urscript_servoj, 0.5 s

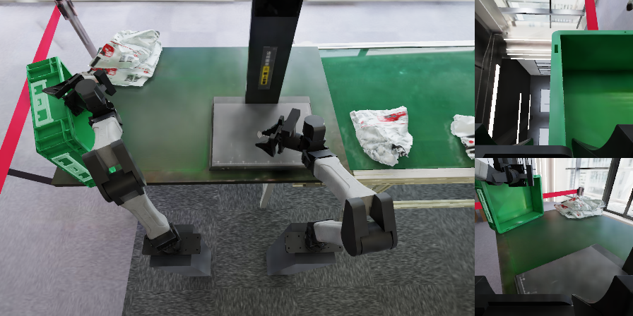R joints 9 75 41 14 -52 -16, 325 -71 170, 45 86 -22, 89 -47 -1, 53. L joints 28 108 79 28 -33 89, 415 614 295, 49 87 -1, 0 -1 -100, 53. Camera -140 34 914, 47 -2 -88, -2 -100 1
servoj([0.1598, 1.3038, 0.7083, 0.2361, -0.9002, -0.2731]) # right
rq_move(72) # right
servoj([0.4834, 1.8790, 1.3806, 0.4858, -0.5704, 1.5606]) # left
rq_move(73) # left

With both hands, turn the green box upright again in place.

rq_move(65) # right
servoj([0.4896, 1.8943, 1.4033, 0.4619, -0.5607, 1.5418]) # left
rq_move(128) # left
